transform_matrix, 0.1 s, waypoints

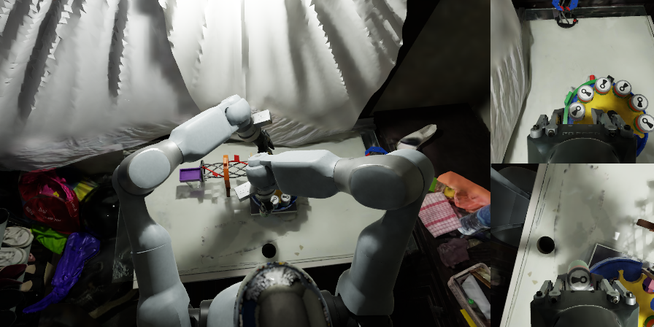R 351 -45 220, -2 -6 -100, 94 33 -3, 40. L 553 -101 263, 0 -48 -88, -100 1 0, 45. Camera 14 46 1230, 46 -3 -89, -8 -100 0
right matrix: -0.328 0.944 -0.015 0.351 0.943 0.327 -0.056 -0.045 -0.048 -0.033 -0.998 0.220; gripper: 0.040
left matrix: -0.006 -1.000 -0.003 0.553 -0.875 0.007 -0.484 -0.101 0.484 0.000 -0.875 0.263; gripper: 0.045

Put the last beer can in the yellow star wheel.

right matrix: -0.368 0.930 -0.012 0.373 0.930 0.367 -0.037 -0.042 -0.030 -0.025 -0.999 0.217; gripper: 0.000
left matrix: -0.004 -1.000 -0.005 0.552 -0.871 0.006 -0.492 -0.101 0.492 0.003 -0.871 0.263
